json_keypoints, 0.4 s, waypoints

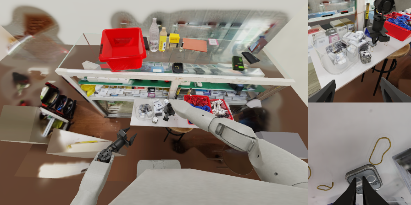R 558 -81 21, 3 2 -100, 44 90 3, 9. L 347 208 200, 74 -58 -34, -61 -79 0, 66. Base. Head 0 60. Camera 160 59 930, 50 0 -87, 0 -100 0
{"right": {"points": [554.2, -82.8, 140.8, 551.8, -93.9, 20.5, 564.6, -67.7, 21.3]}, "left": {"points": [258.4, 277.4, 240.5, 321.0, 173.9, 200.5, 373.9, 241.8, 200.1]}, "base": [0.0, 0.0, 0.000], "head": [0.000, 1.043]}

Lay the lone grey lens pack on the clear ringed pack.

{"right": {"points": [535.4, -82.9, 140.8, 531.7, -94.1, 20.5, 544.7, -67.3, 21.3]}, "left": {"points": [258.5, 277.6, 241.1, 321.2, 174.4, 200.3, 374.0, 241.9, 200.8]}, "base": [-0.4, -0.3, 0.000], "head": [0.000, 1.041]}
